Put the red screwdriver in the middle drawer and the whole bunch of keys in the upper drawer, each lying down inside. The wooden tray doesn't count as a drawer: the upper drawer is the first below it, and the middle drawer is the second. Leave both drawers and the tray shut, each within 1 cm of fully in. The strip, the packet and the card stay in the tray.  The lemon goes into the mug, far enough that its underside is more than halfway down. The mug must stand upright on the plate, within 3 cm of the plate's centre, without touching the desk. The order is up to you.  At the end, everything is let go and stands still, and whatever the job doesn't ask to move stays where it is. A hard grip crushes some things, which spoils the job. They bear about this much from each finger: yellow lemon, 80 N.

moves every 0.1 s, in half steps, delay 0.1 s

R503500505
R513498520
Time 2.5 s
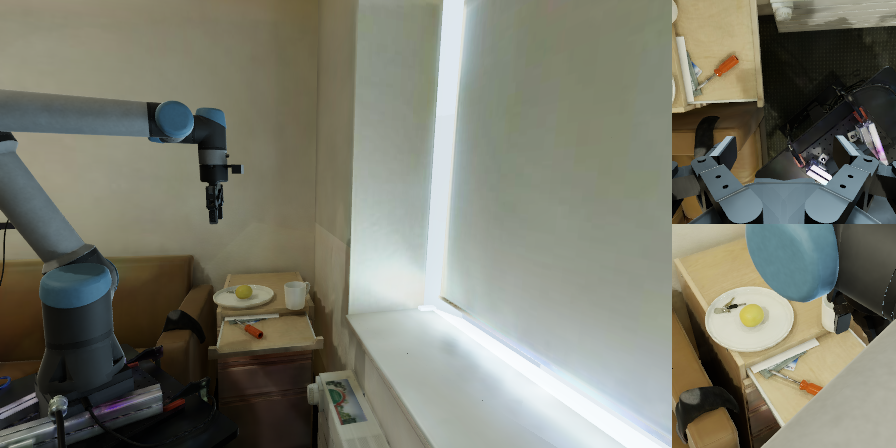C507 R417529481502600503520503402085

R525500543
R539502571
R549508595500502502500
R553518622
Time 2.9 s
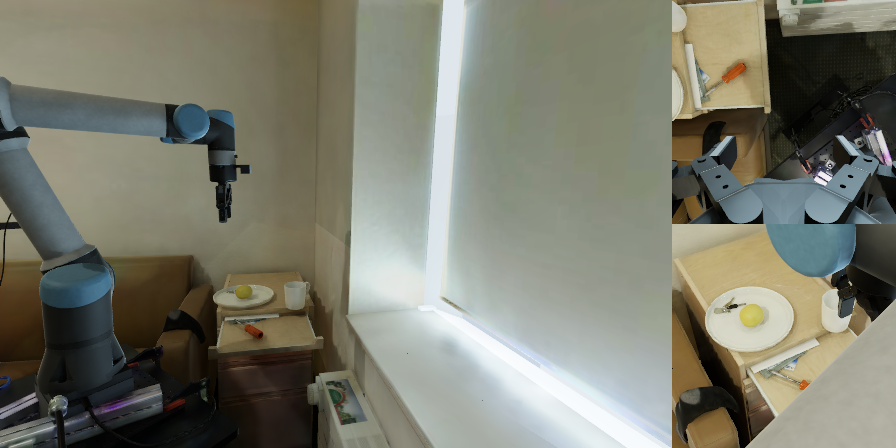C507 R422529490502600503520503402085

R553532647
R545550670498502502500
R536570688
R519594704
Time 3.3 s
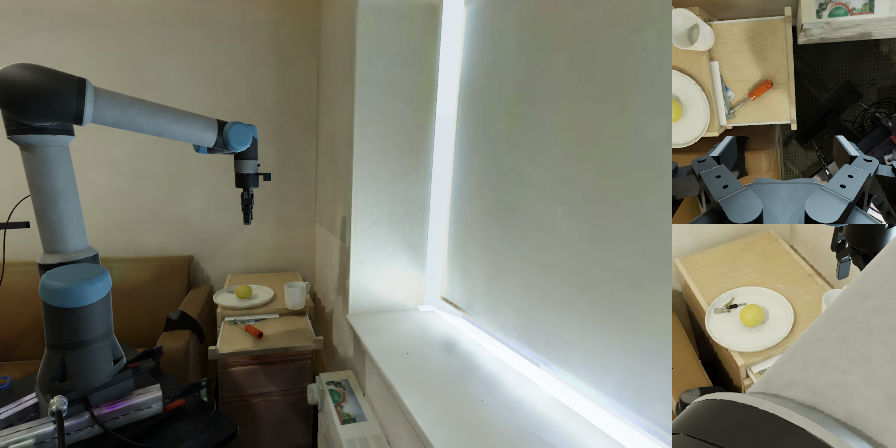C507 R431536518501600503518503402085

R499616713498502502500
R475636715
R451652709
R431666697498502502500
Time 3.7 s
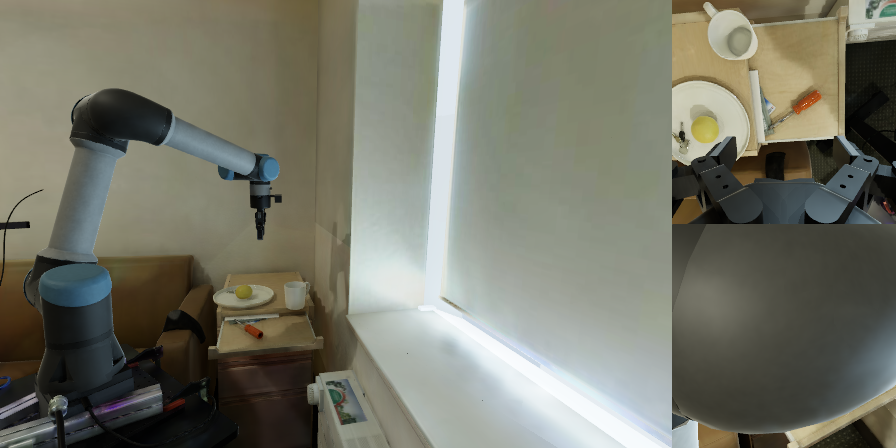C507 R431557557500600502517502401085

R416674679
R403676656
R399668631496500499500
R402652603
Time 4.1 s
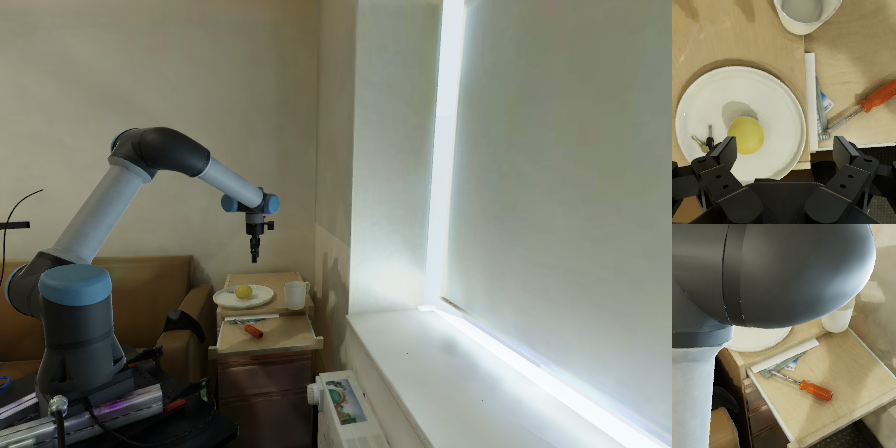C507 R418584587500600502516502401085

R414628577
R431600551
R457564529498502502500
R480530511
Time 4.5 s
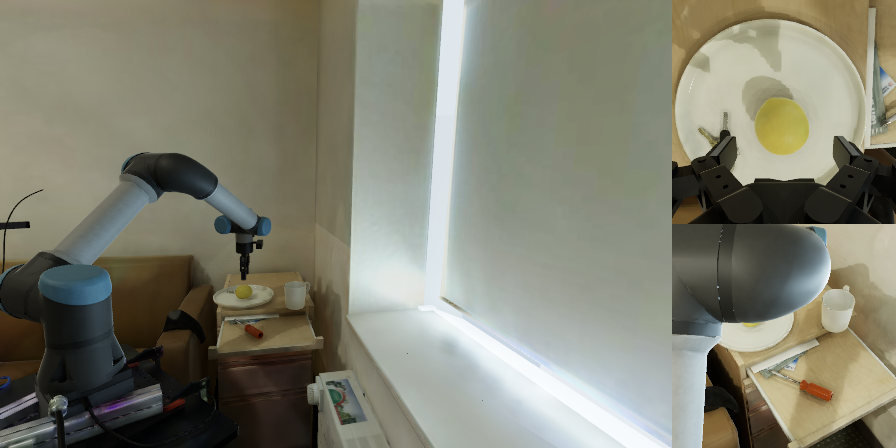C507 R402608603500600500516500401085

R494510501
R496506497
R496506497
R496506497
R496504497
R498504498
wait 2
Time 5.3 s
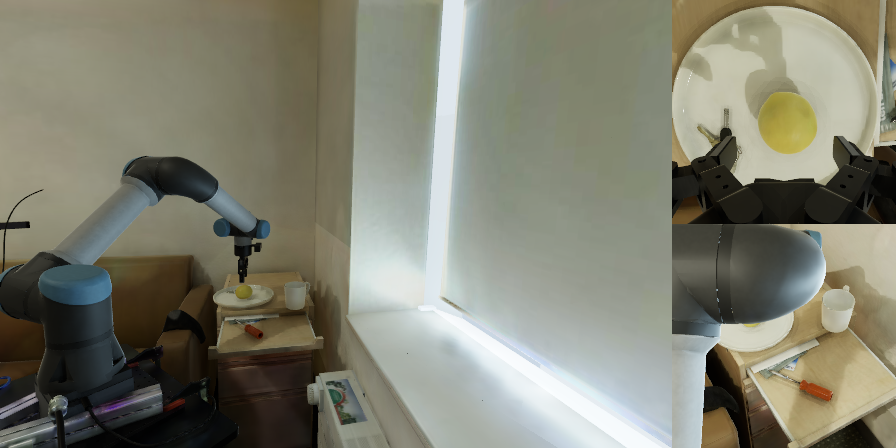C507 R400611604500600500515500401085

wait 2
R503508496
R507516495
R507526497
R504530499
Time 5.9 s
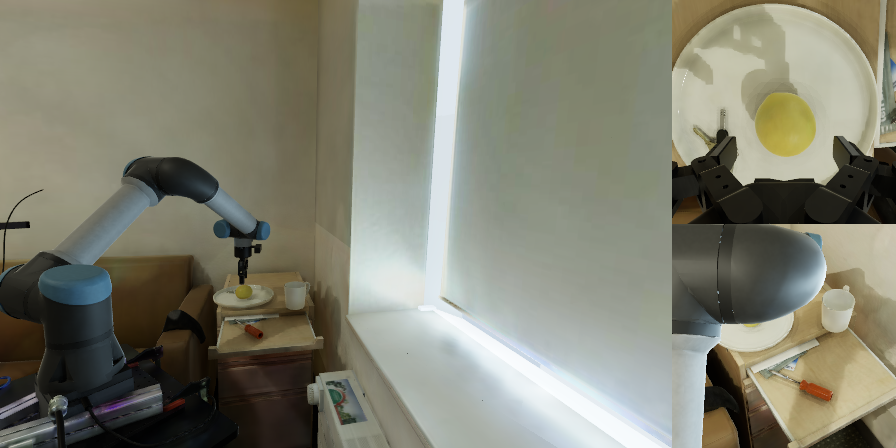C507 R400613604500600499515499401085

R502532500
R504532499
R504532501
R502532500
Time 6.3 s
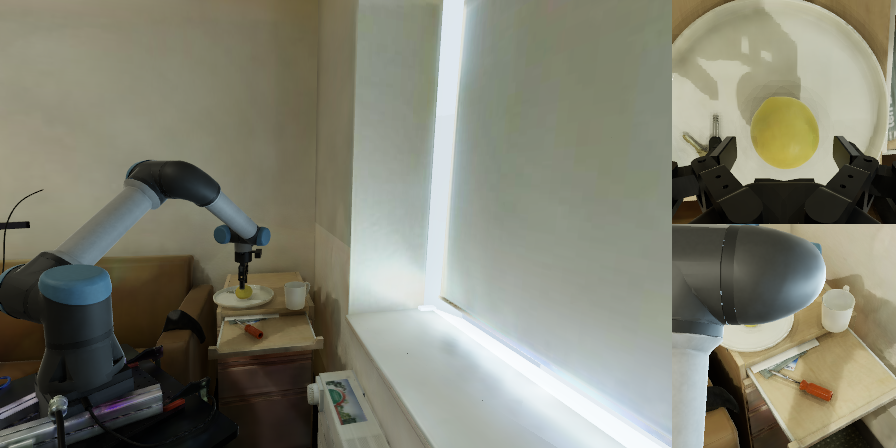C507 R400618604500600499515499401085

R502530500
R502522500
R502516500
R502508500502500498460
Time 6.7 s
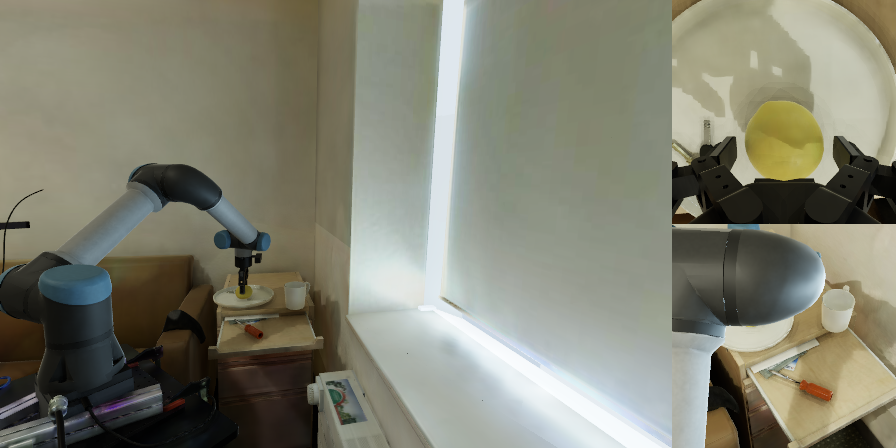C507 R400624604500600499515499401085

R502504500502500498460
R502500500500500500460
R502496502500500500460
R502496502500500500460
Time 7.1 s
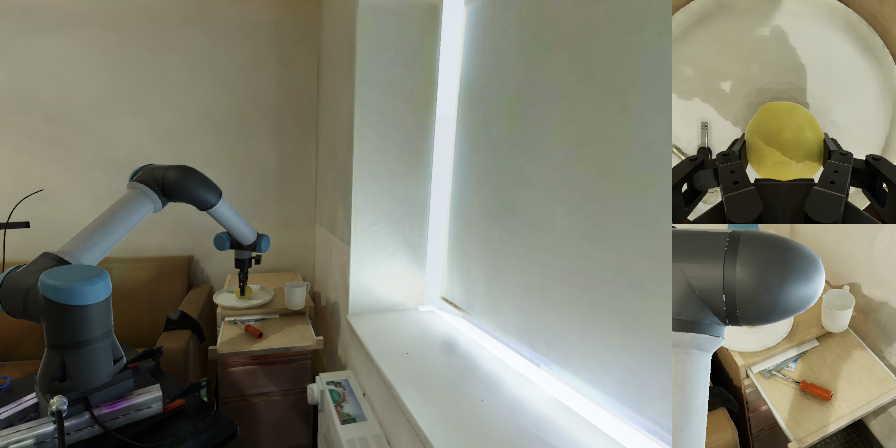C507 R400625603500600500515500401058

R504498503502500500460
R502496502500500500460
R502496502
hold
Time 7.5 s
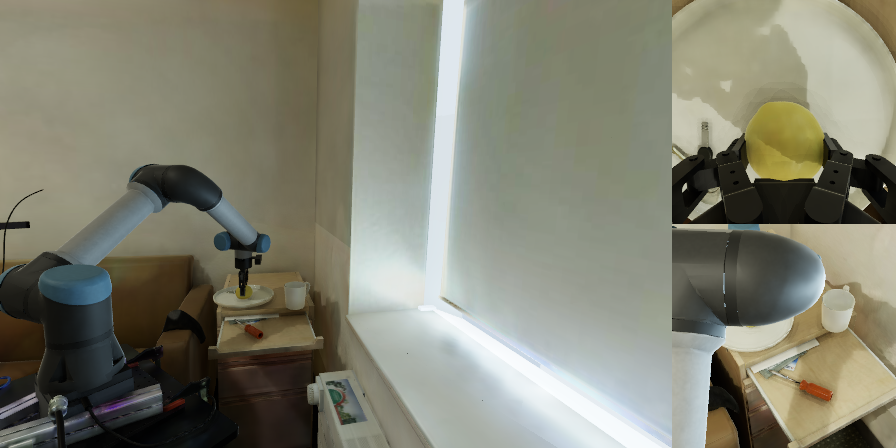C507 R400625604500600500515500401058

hold
hold
R502476500
R504456501
R527426494
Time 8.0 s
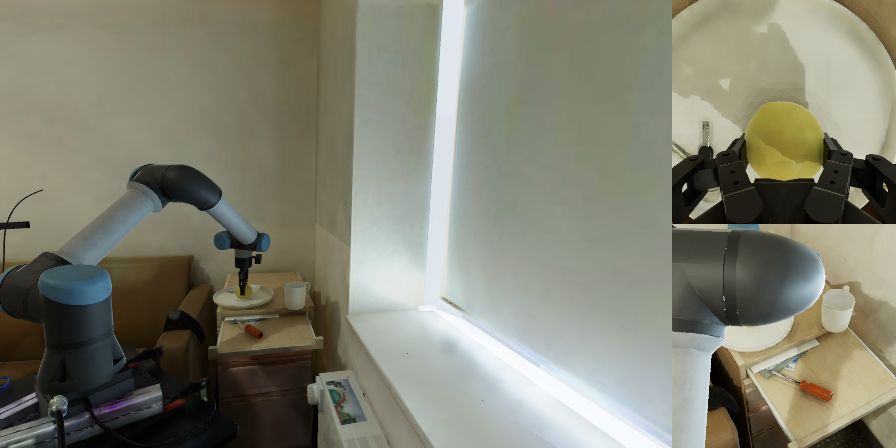C507 R400623603500600499515499401058

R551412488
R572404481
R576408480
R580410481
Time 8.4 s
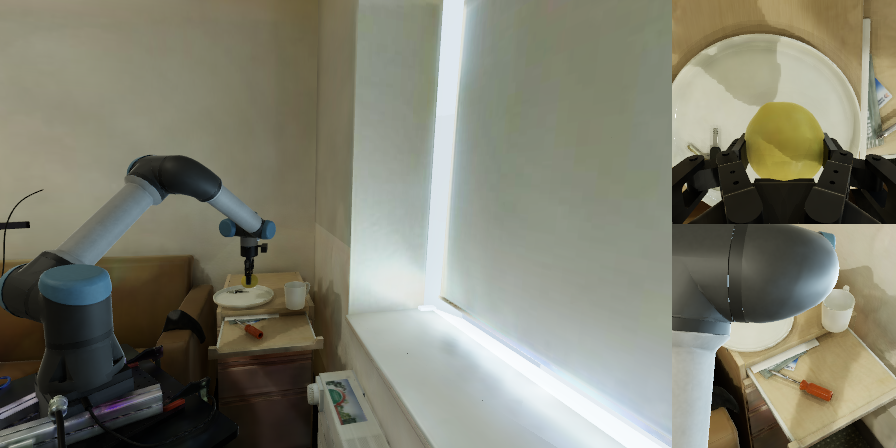C507 R409609601500600499515499401056

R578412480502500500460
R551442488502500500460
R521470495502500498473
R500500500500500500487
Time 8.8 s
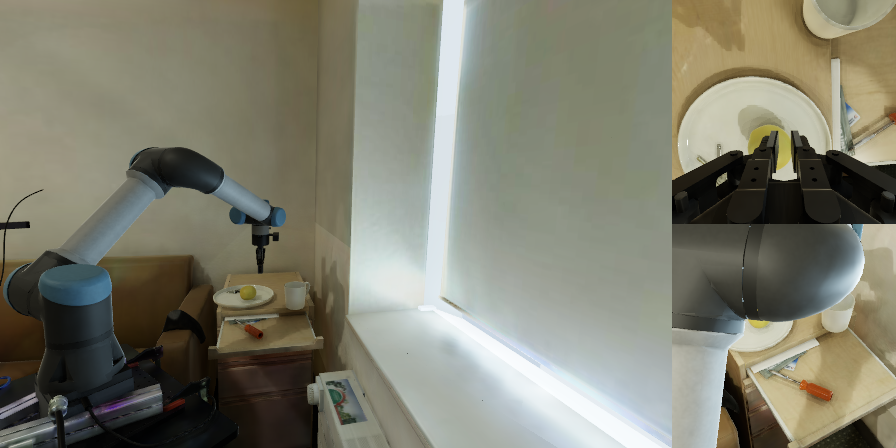C507 R421597598499600499515500401013

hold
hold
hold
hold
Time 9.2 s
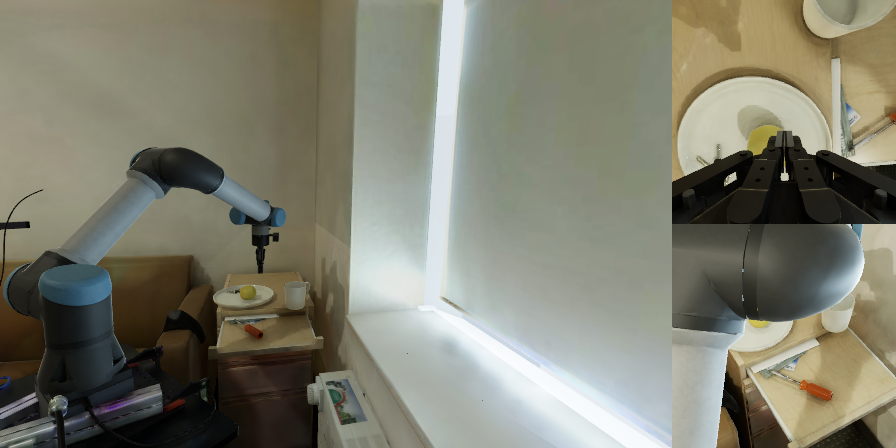C507 R421598598499600499515500401001

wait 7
R491506503500500500540
R483514505500500500540
R483516505500500500540
R481520505500500500540
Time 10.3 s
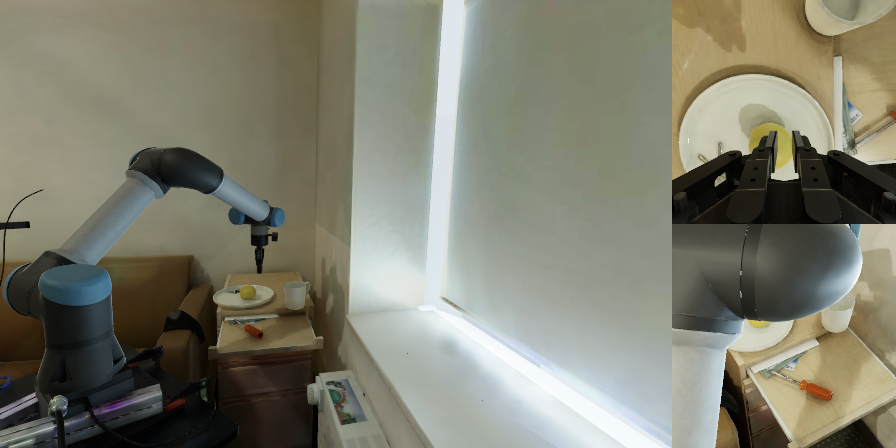C507 R419598598499600500515500401022

R477526504500500500540
R473532504500500500540
R473532504498500500531
R475530502498500500518
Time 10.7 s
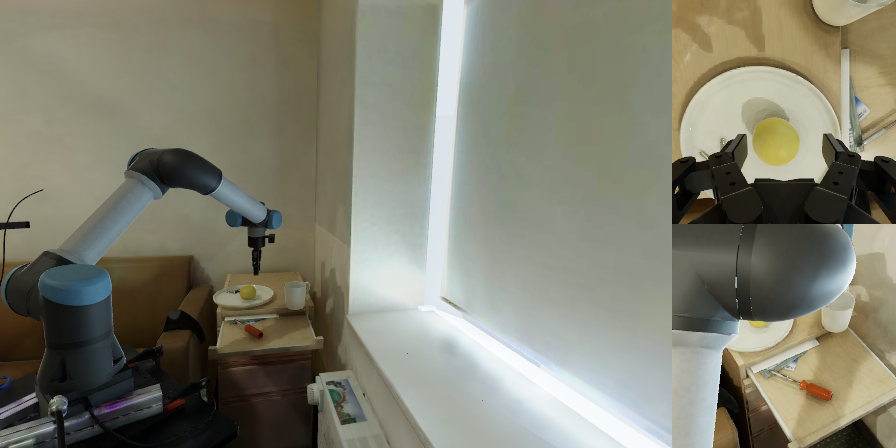C507 R416600599500600501515501401067

R477528502498500500505
R484526501
R484524501
R484524501
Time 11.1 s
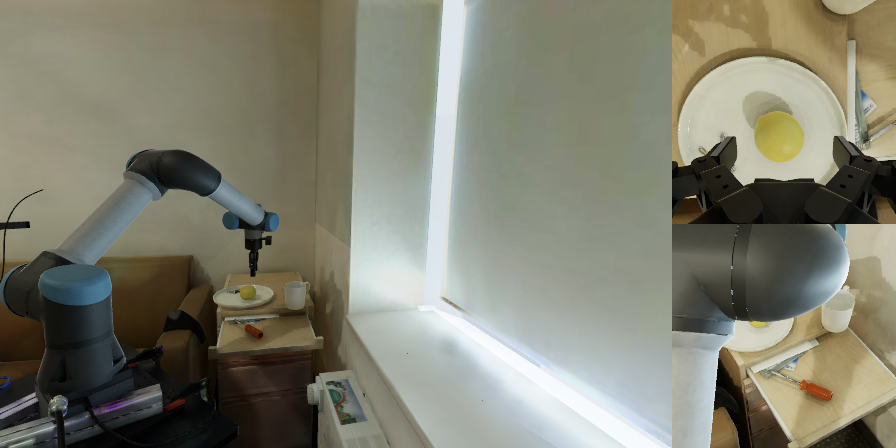C507 R413603600500600501515501401085

R484524501
R486524500
R488522500
R488522500
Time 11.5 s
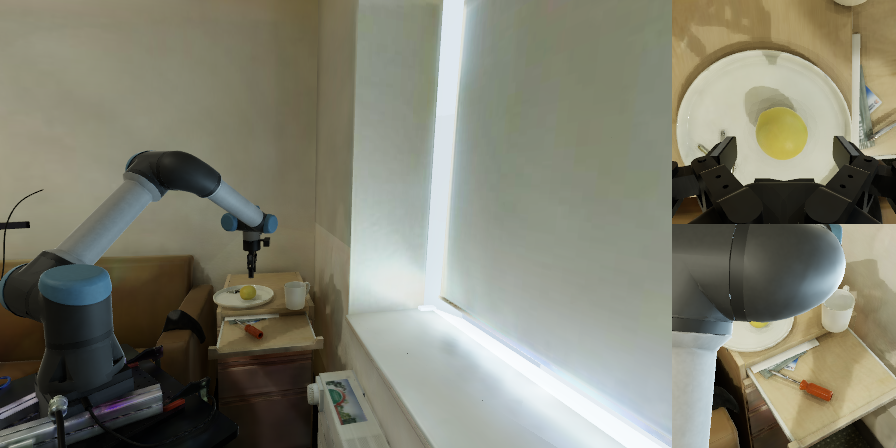C507 R411604601500600501515501401085

R488522500
R488520500
R490518498
R490518498
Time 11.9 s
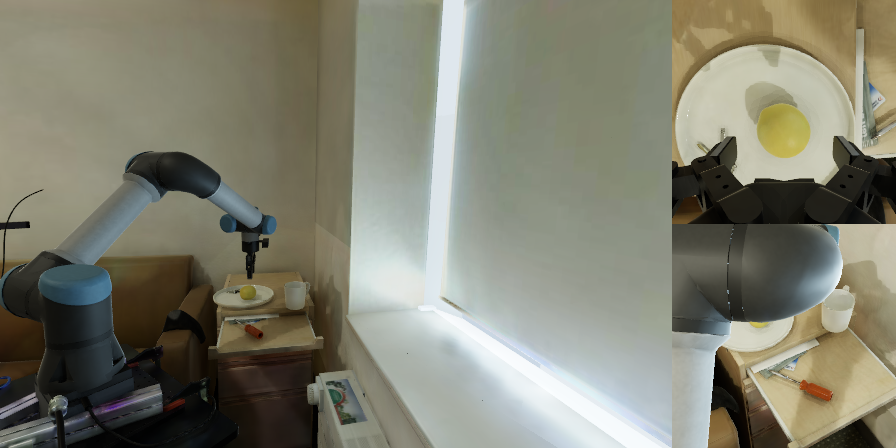C507 R409606602500600501515501401085

R492520499
R490520498
R492518499
R492516499
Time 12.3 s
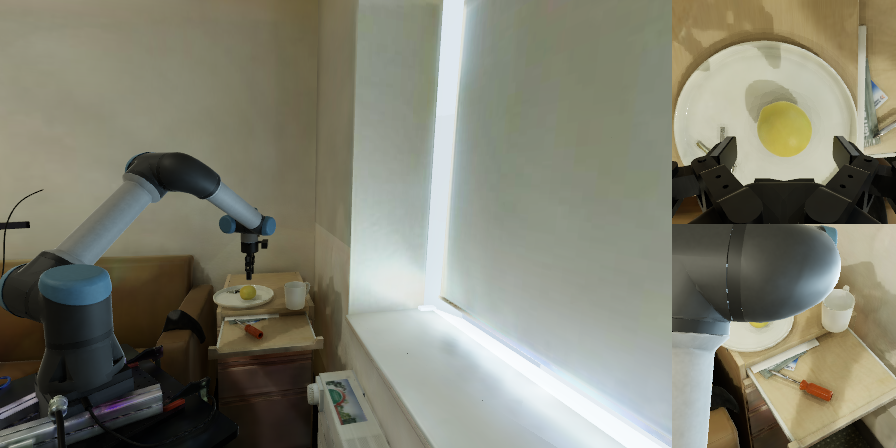C507 R408607602500600501515501401085

R492516499
R492516499
R492518499
R492518499
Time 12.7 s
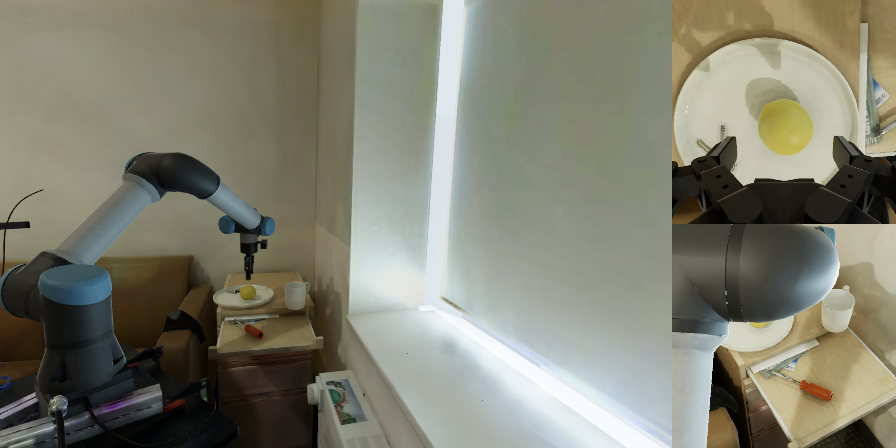C507 R408607602500600501515501401085

R492518499
R492518499
R492518499
R494516499
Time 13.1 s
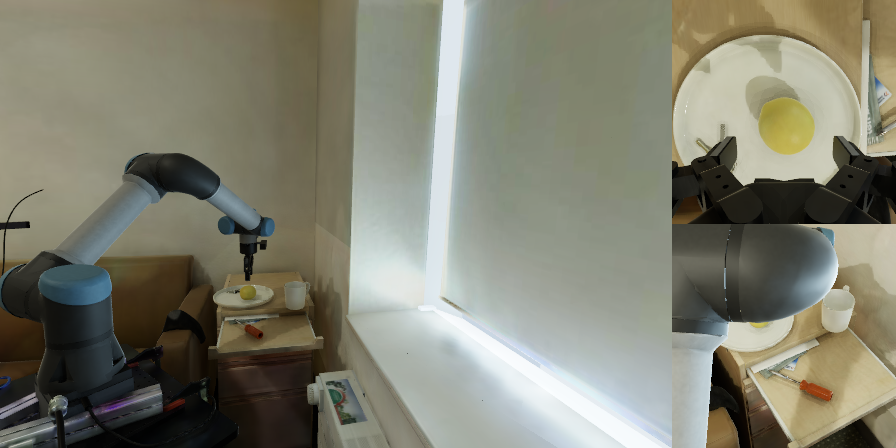C507 R407608602500600501515501401085

R494514497
R496514497
R496512497
R496512497
R498508498
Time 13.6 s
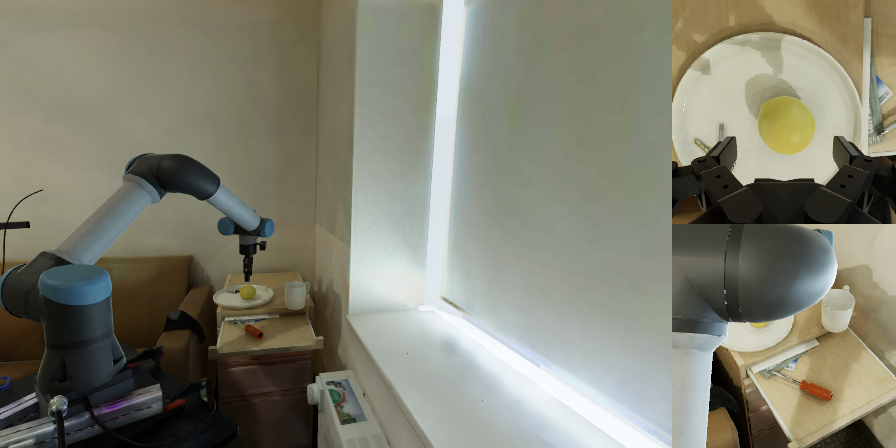C507 R406609602500600500515500401085

R498506498
hold
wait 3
R500512500
R500524500
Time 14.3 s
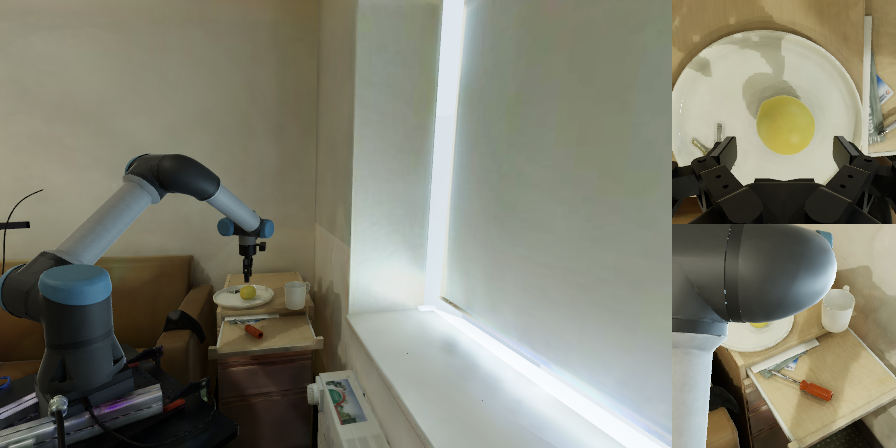C507 R406610602500600500515500401085

R498534498
R498522498
R500522498
R500524500
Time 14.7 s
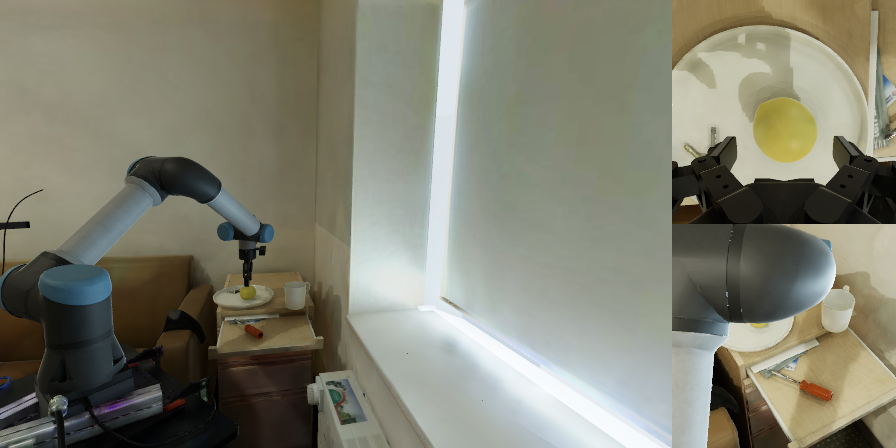C507 R406615602500600500515500401085

R500532500
R500532500
R500534500
R500534500
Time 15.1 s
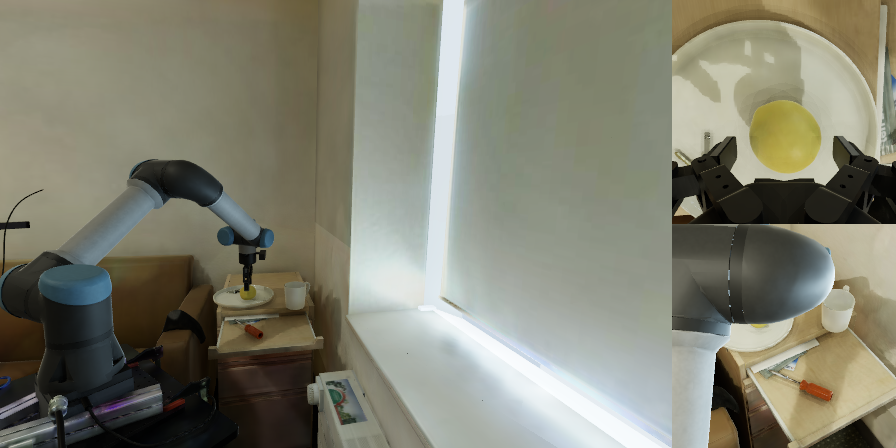C507 R406620602500600500515500401085

R500532500
R500522498
R500516498
R500506500500500500460
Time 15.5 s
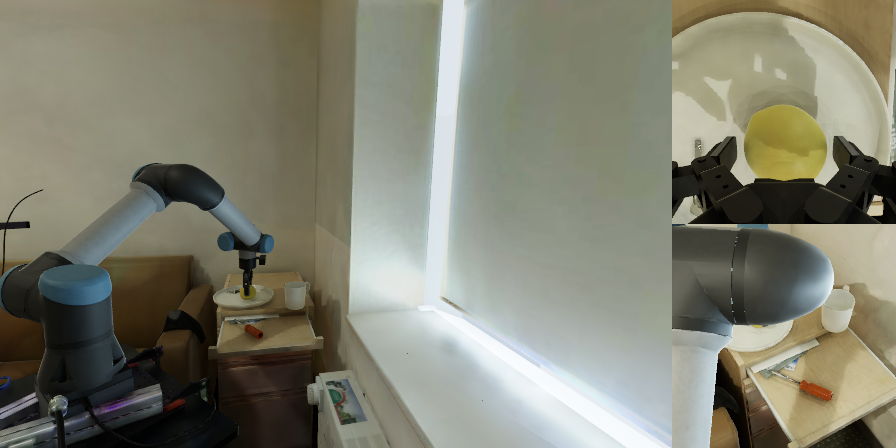C507 R406625602500600500515500401085

R502504500500500500460
R502500500500500500460
R500500500500500500460
R500500498500500500460
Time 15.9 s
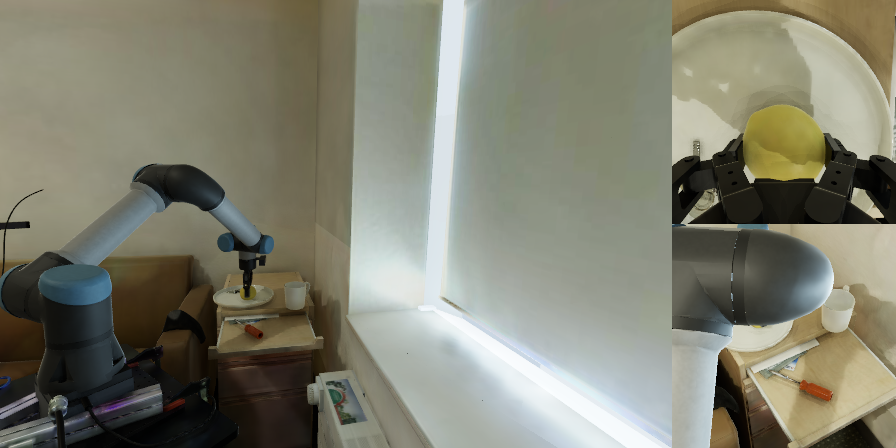C507 R406626602500600500515500401063

R500500498500500500460
R500500500500500500460
hold
hold
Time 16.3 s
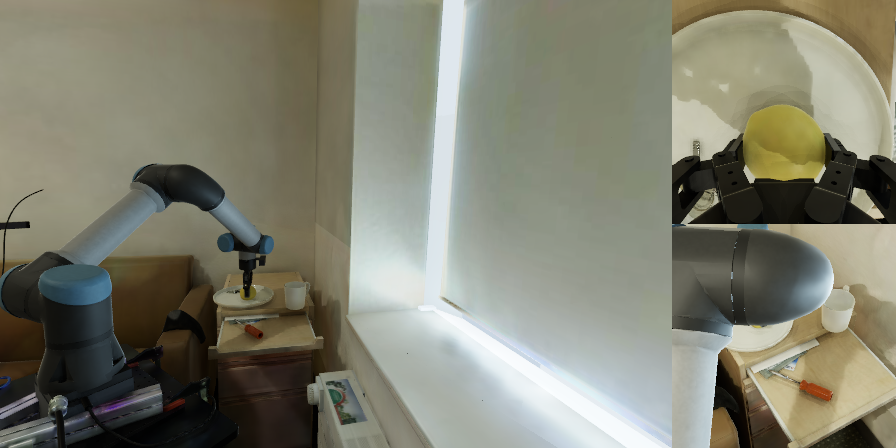C507 R406626602500600500515500401063

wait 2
R502478498
R504454499
R528424492
R551406488
R574400484
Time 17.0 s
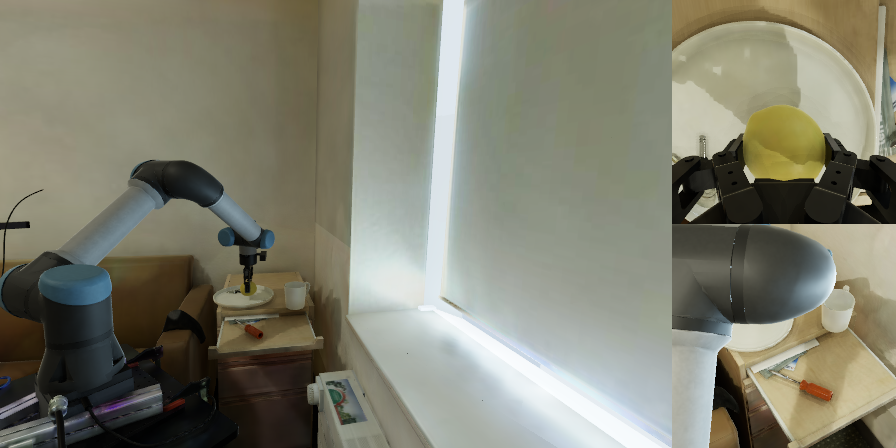C507 R408618600500600499515499401063

R578402484
R582404483
R582400483
R554432491
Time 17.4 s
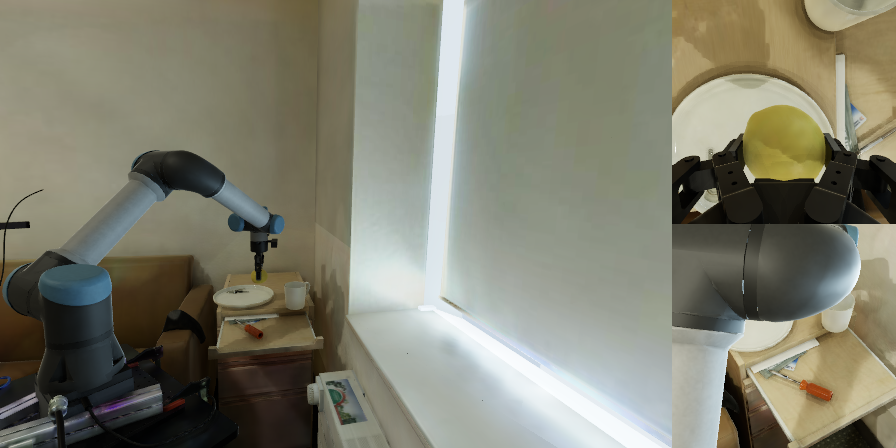C507 R421603597500600499515499401063

R525462498
R504486503
R504486503
R504486503
R504486503
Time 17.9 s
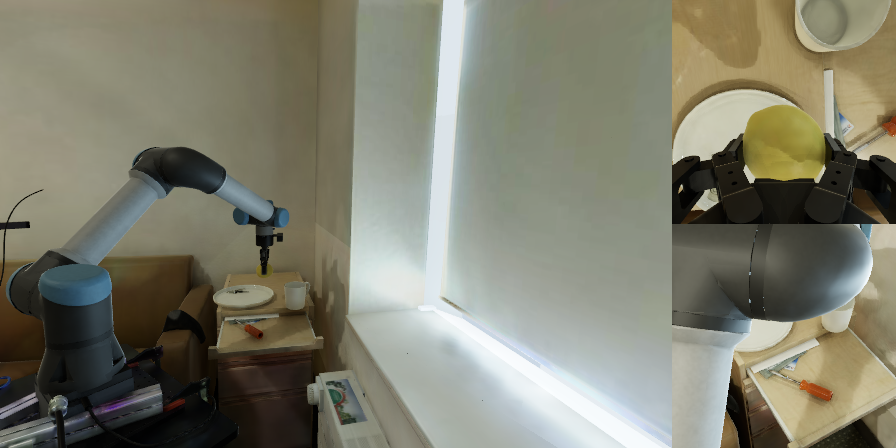C507 R426597596500600499515499401063

R504490503
R502494502
R502496500
hold
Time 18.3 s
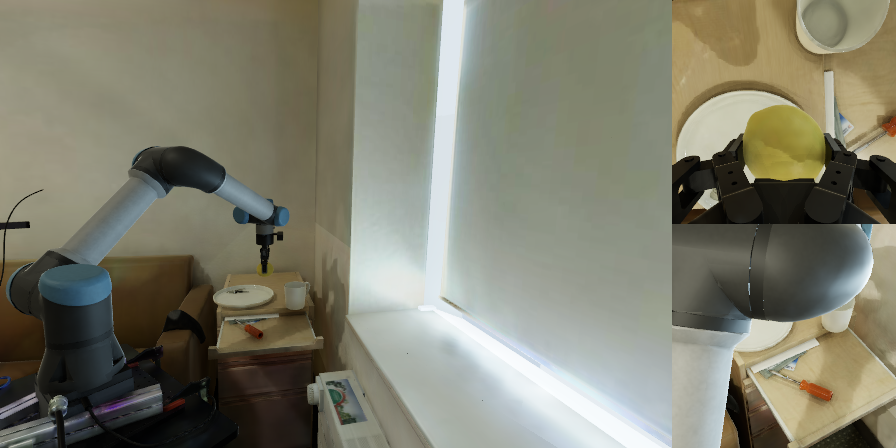C507 R426596596500600500515500401063

hold
hold
R569500485
R699502448
R747504427
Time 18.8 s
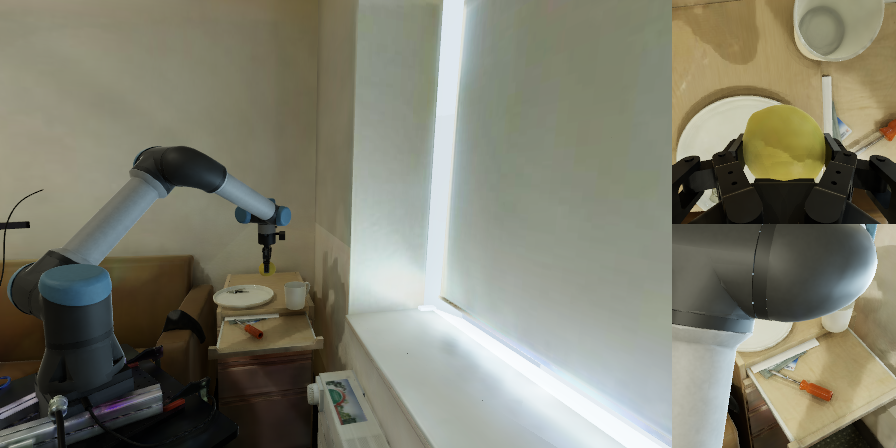C507 R434596594500600500515500401063

R661508445
R546508481
R498510500
R498510500
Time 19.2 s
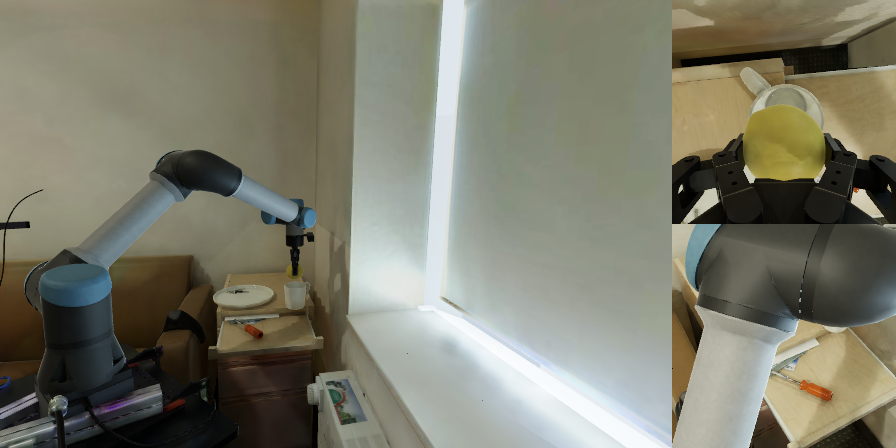C507 R460595586501600501515501401063

R498510500
R498506500
R498504500
hold
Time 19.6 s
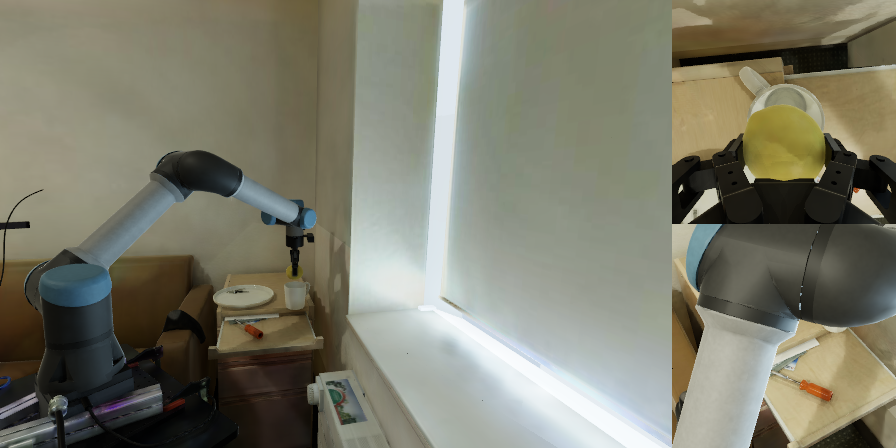C507 R460596586500600500515500401063

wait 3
R500514500
R500526500
R500534500
R500534500
R500534498
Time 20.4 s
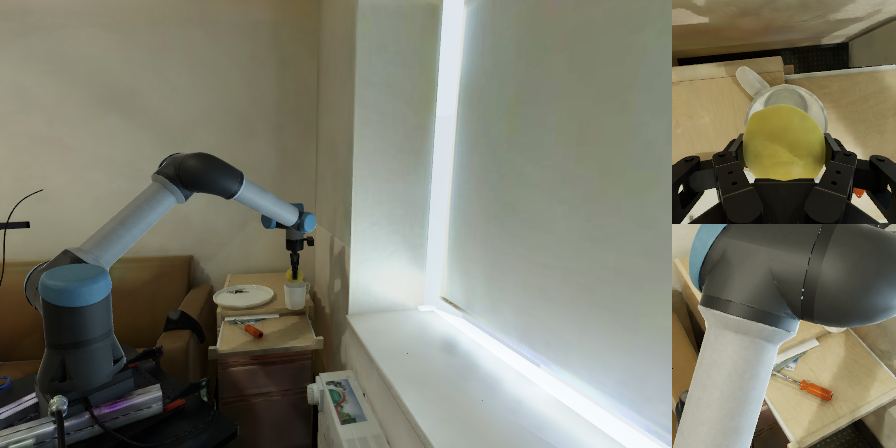C507 R460600587500600500515500401063

R498534498
R498534498
R500526498
R500520498
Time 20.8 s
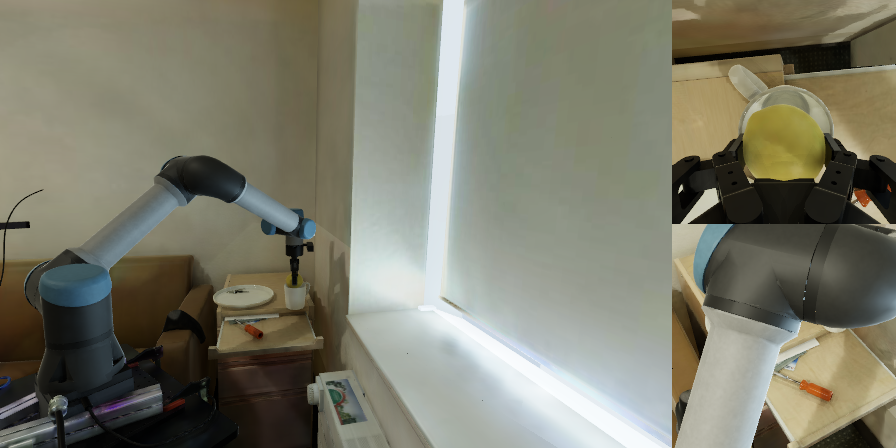C507 R460606586500600500515500401063

R500514498
R500510500500500502514
R500504500500500502514
R500504498498500500514
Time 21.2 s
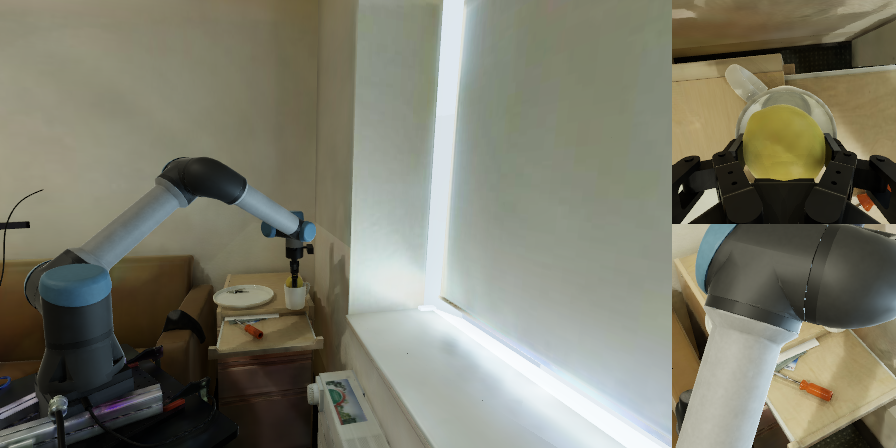C507 R460608587500600500515500401065

R503504496500500500510
R503504496
R500502498
hold
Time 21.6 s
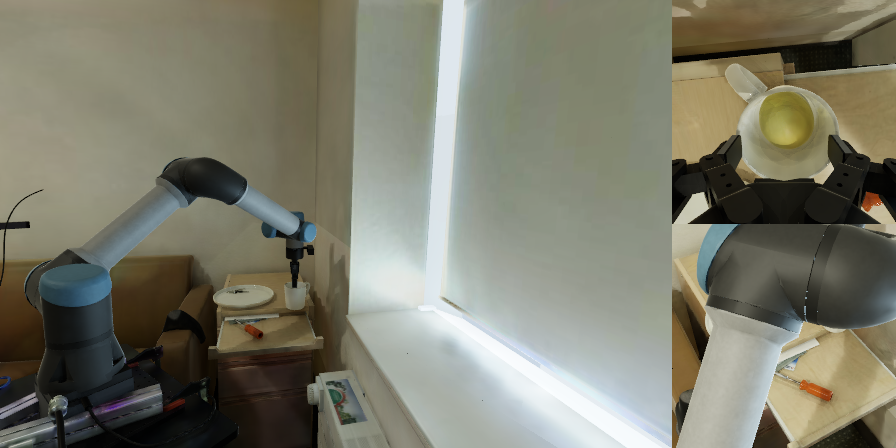C507 R460609586500600500515500401077

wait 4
R500480500
R498460498
R491430478
R486412461
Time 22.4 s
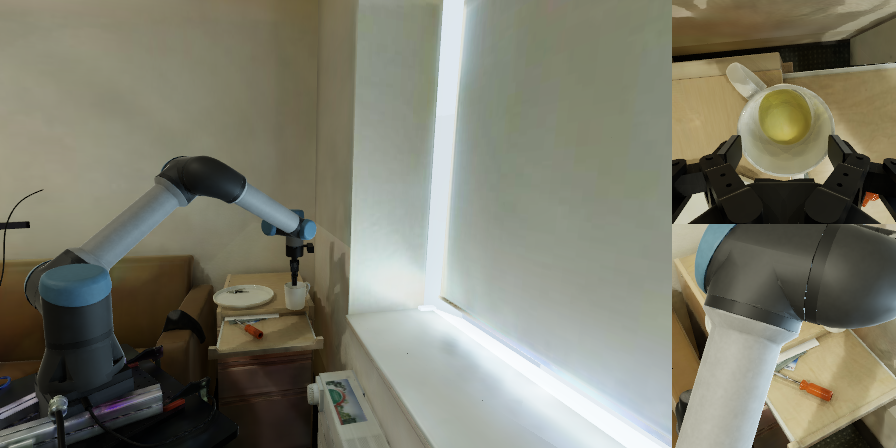C507 R459606586499600500515500401077

R481402444500500498462
R479406440500500498462
R478408436500500498463
R478408438500500500478
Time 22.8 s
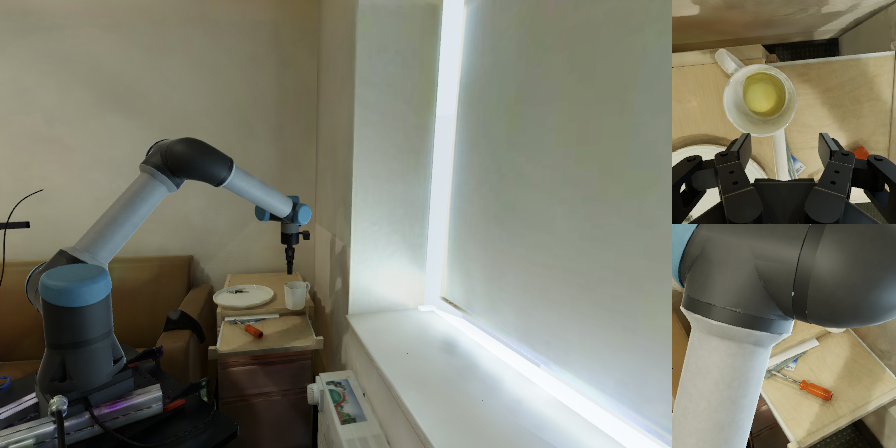C507 R456591577500600499515500401060

R488438462500500500494
R497470483
R502494498
R502494498
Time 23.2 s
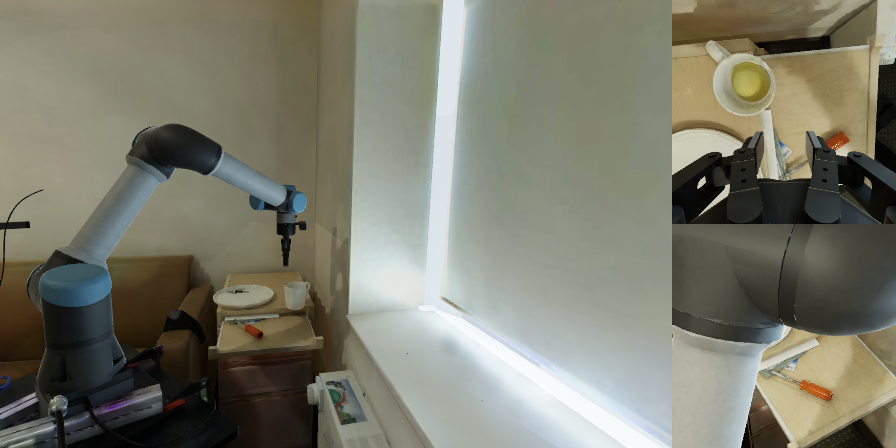C507 R453581569499600499515499401039

R502492500
R502492500
R502494500
R502496500
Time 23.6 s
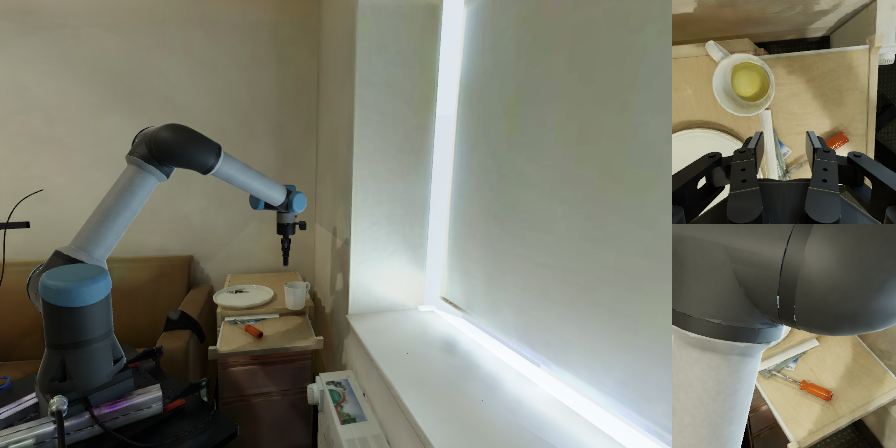C507 R453580569500600499515499401039

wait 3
R507508493
R525534472502500502500
R549572439503498505500
R565612403505498507500
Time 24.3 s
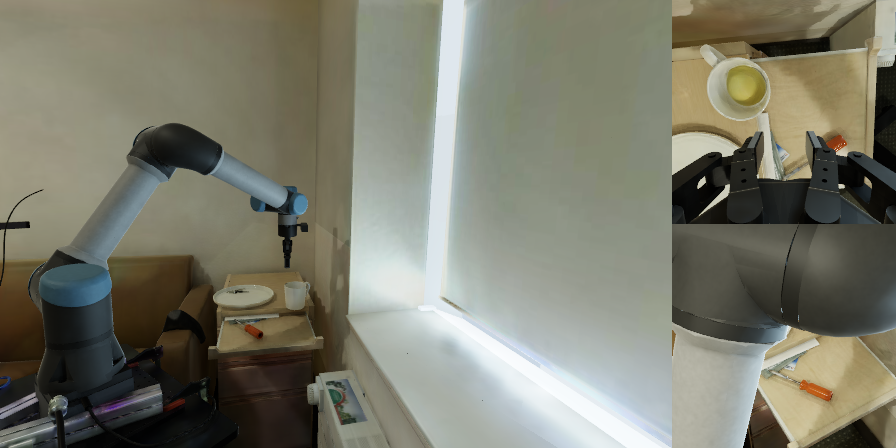C507 R456584566499600500515500401039

R570642368505498509500
R565660336507498509500
R549666313509496510500
R525664299511496510500
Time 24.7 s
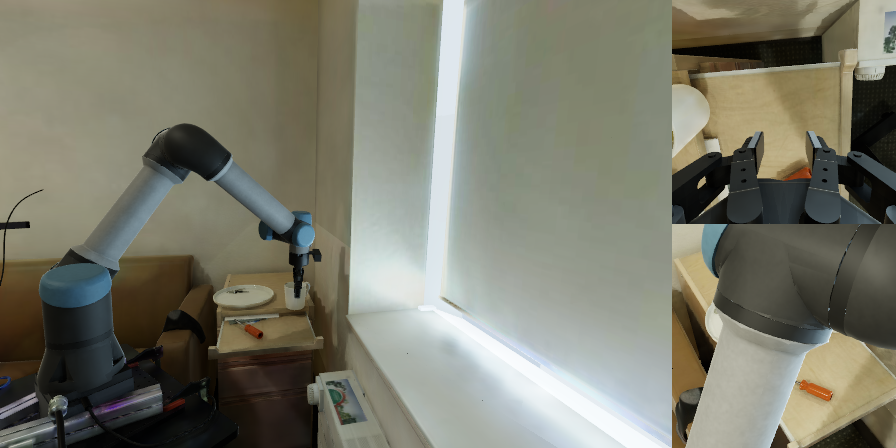C507 R467604546495600504516504401039

R497650295511496510500
R470632299513496508500
R447610315513498506500
R431586339513498504500
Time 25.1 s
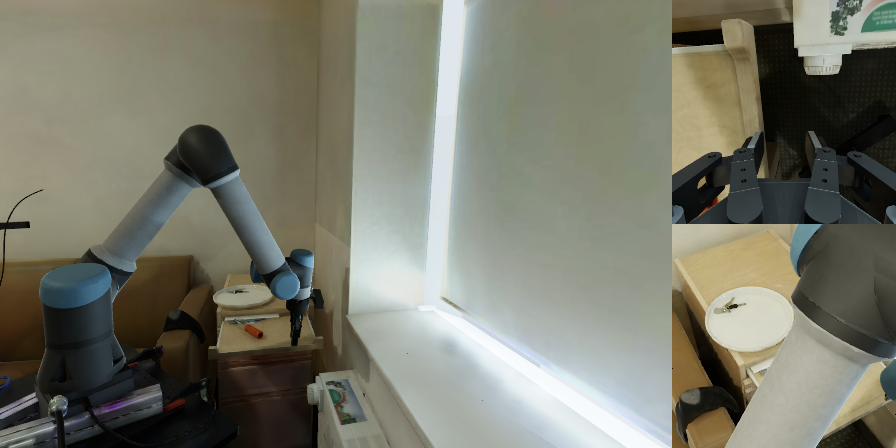C507 R468633504490599512519514403039

R424562368512498502500
R428542397510498502500
R439528427508500501500
R458518457
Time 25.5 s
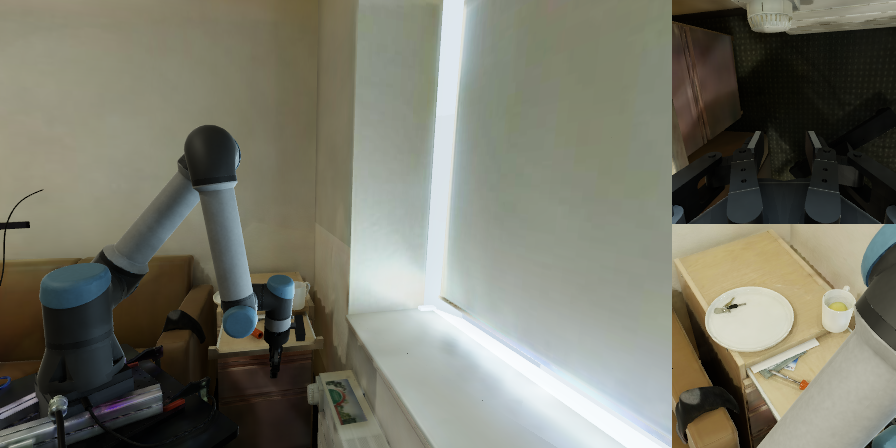C507 R456643481489598519520521404039

R479510482
R490506496
R494506499
R494506499
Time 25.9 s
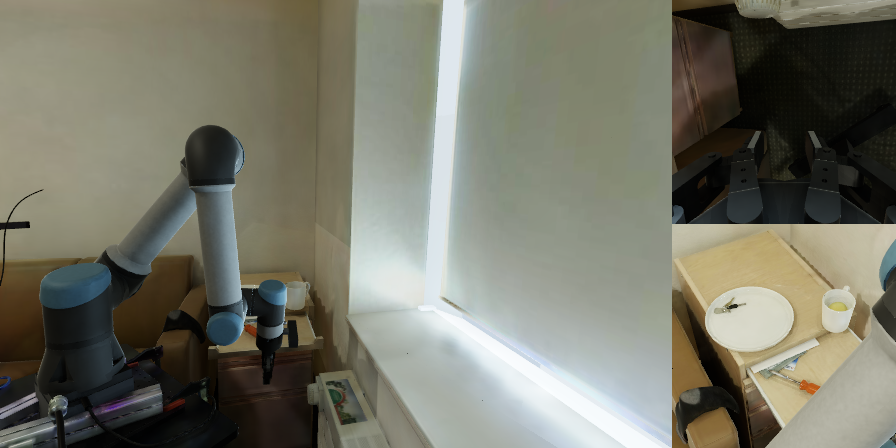C507 R453644477489597521519523405039

R494506499
R496502501
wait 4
R497510506502496502500
R492534521505490507500
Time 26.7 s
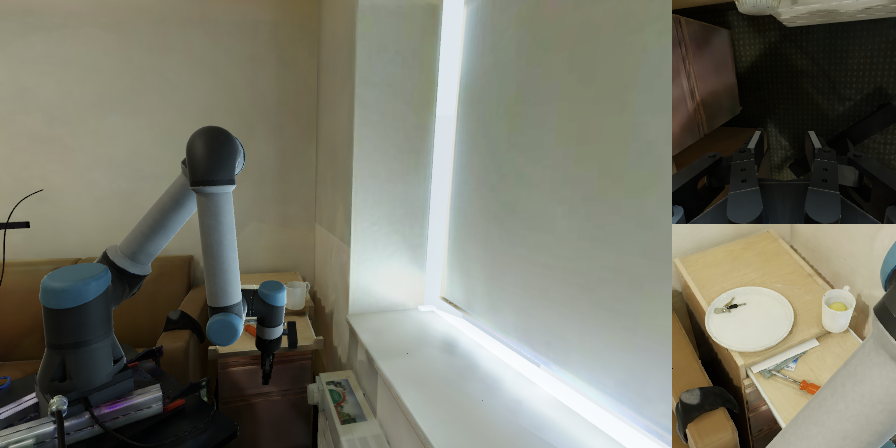C507 R452645477489597521519523405039

R483570544510480516500
R469606564513472522500
R451634577518466527500
R432654582519462532500
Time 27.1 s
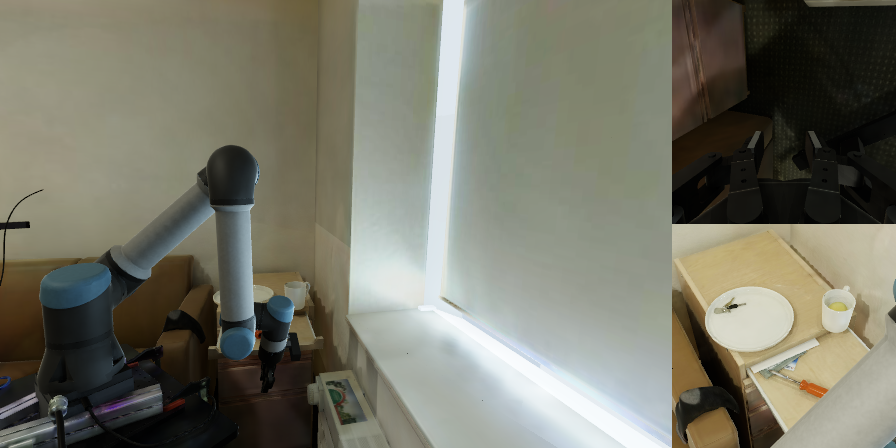C507 R449656484478595524527529408039

R412662579521462534500
R399662571521464532500
R391652559521470530500
R398634544518476525500
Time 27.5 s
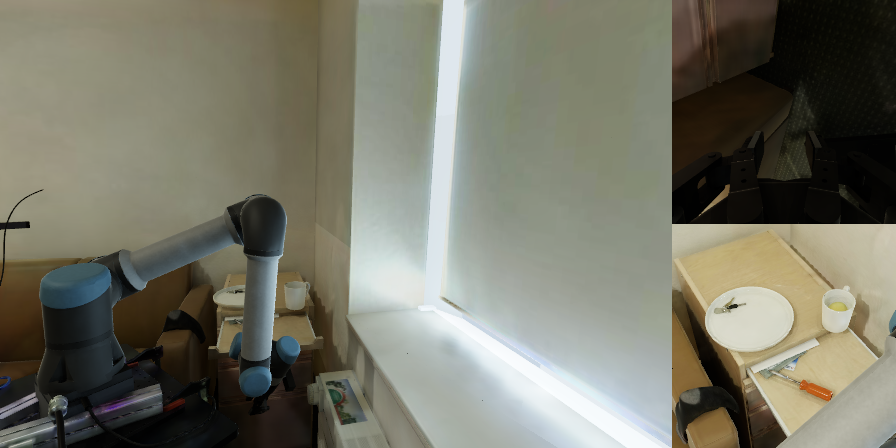C507 R432688499451583528540550423039

R412604530513482520500
R442566517508488513500
R472528508503494507500
R494506501
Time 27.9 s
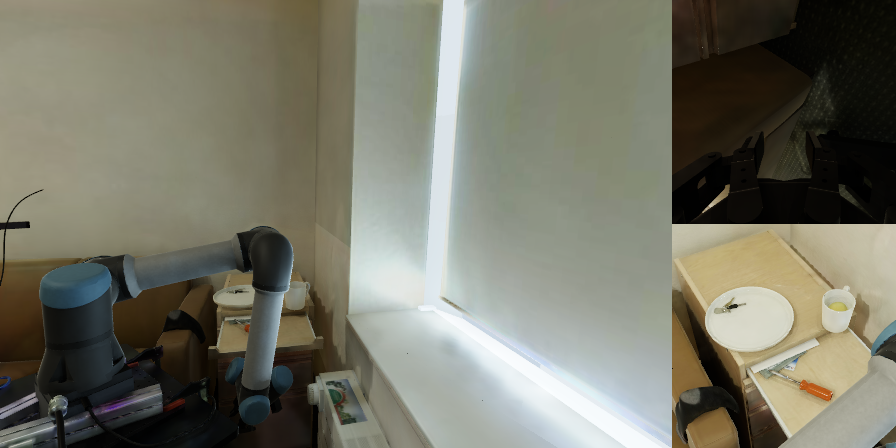C507 R418705505439574528541560432039

hold
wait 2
R506504511502502498500
R521512544509510495500
R538520589517522493500
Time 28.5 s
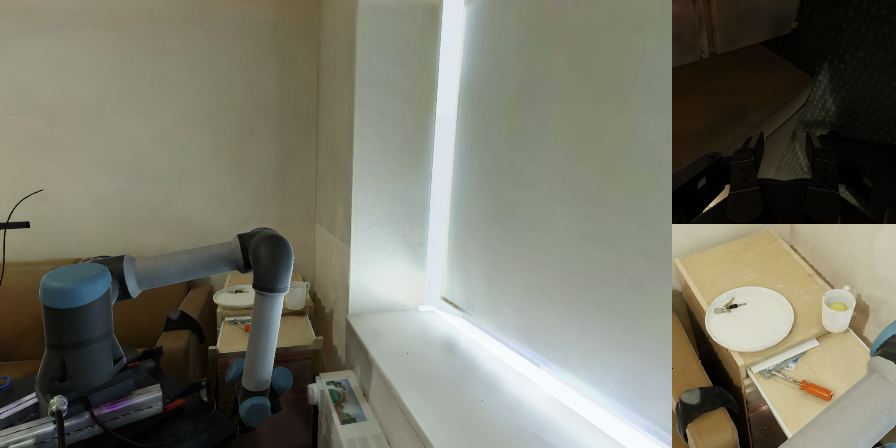C507 R418706506439574530541561432039

R550522630528530492500
R549514656537534494500
R539498669545532499500
R521478666550528504500
